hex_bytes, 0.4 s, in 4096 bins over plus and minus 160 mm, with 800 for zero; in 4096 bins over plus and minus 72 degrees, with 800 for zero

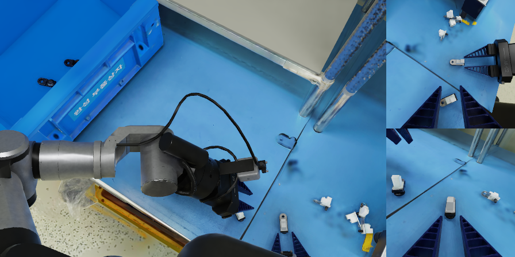R 216 1114 49, 1 45 89, 97 -20 9, 32. L 126 1034 124, 72 68 -18, 3 -28 -96, 33. Camera 1132, 0 96 27, 100 0 0

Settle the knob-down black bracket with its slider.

7FA7F7896800800800B04800800800800800800AC4
